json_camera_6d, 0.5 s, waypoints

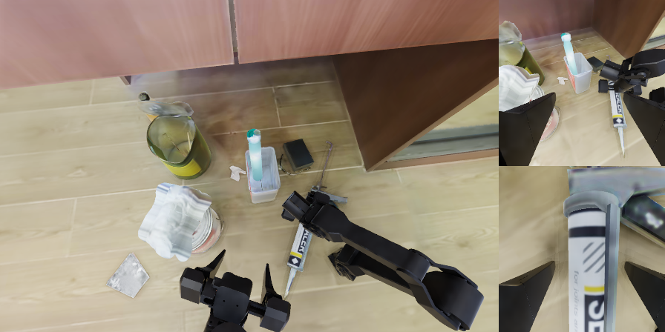R 205 174 793, 13 11 99, 93 34 -16, 86. L -10 190 453, 25 -53 81, 96 27 -11, 85. Camera 828, -1 -35 -94
{"right": {"position": [0.205, 0.174, 0.793], "rotation": [0.350, -0.935, 0.058, 0.928, 0.338, -0.157], "gripper": 0.086}, "left": {"position": [-0.010, 0.190, 0.453], "rotation": [0.159, -0.806, -0.570, 0.956, 0.269, -0.114], "gripper": 0.085}}

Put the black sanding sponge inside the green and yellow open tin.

{"right": {"position": [0.205, 0.129, 0.731], "rotation": [0.323, -0.945, 0.053, 0.941, 0.315, -0.123], "gripper": 0.085}, "left": {"position": [-0.010, 0.190, 0.453], "rotation": [0.159, -0.806, -0.570, 0.956, 0.269, -0.114], "gripper": 0.086}}
